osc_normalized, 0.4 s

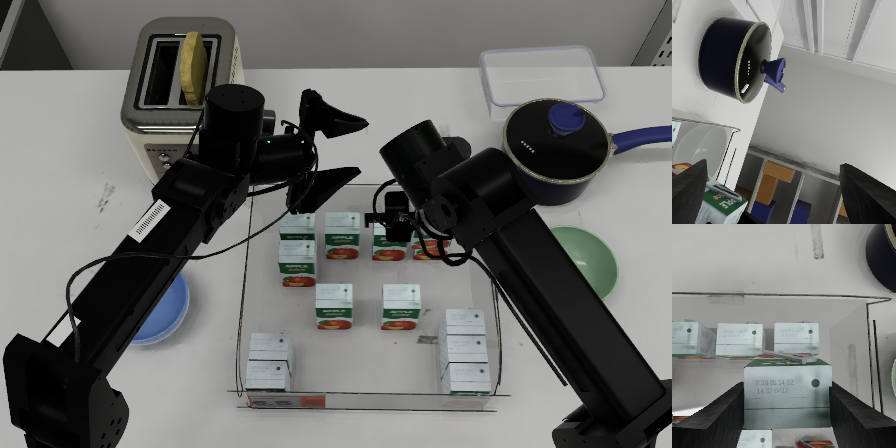R 390 -112 194, 49 -6 -87, -1 -100 6, 50. L 467 -13 240, 37 -88 -31, 32 -20 93, 74. Camera -24 6 898, 50 1 -87, 0 -100 -1

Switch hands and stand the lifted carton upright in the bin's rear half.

[0.013, -0.043, -0.023, 0.010, 0.171, -0.019, 0.11, 0.040, -0.060, -0.009, 0.185, 0.001, 0.117, -0.68]
